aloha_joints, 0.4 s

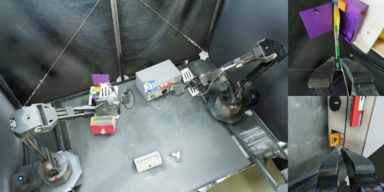R joints -23 -22 61 -57 39 9, 207 -283 94, 63 14 -76, 75 14 65, 0. L joints 6 0 26 60 81 -7, 221 185 211, 84 15 -52, -54 21 -81, 5. Camera -480 242 1075, 56 -24 -80, -39 -92 0
[0.112, -0.006, 0.447, 1.044, 1.408, -0.120, 0.08, -0.402, -0.385, 1.069, -0.994, 0.688, 0.152, 0.00]

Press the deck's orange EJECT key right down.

[0.136, 0.022, 0.441, 1.050, 1.376, -0.117, 0.00, -0.402, -0.385, 1.069, -0.994, 0.688, 0.152, 0.00]
